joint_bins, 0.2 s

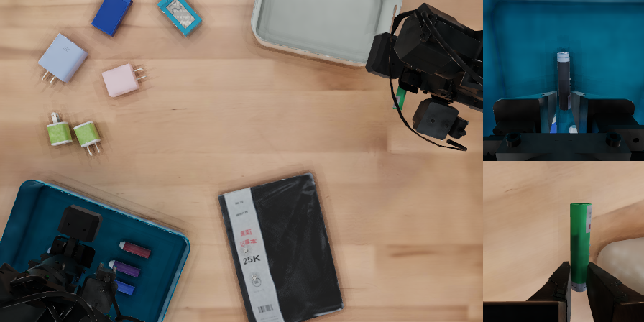R joints -21 73 41 -46 -1 -95, 86 -243 69, 6 22 -97, 29 93 22, 12. L joints -38 100 55 -43 -1 -18, -180 235 17, 0 -2 -100, 94 -35 0, 15. Camera 4 -3 858, -4 -1 -100, -1 -100 1

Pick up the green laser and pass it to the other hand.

144 124 129 136 135 158 0 128 128 129 126 128 128 95
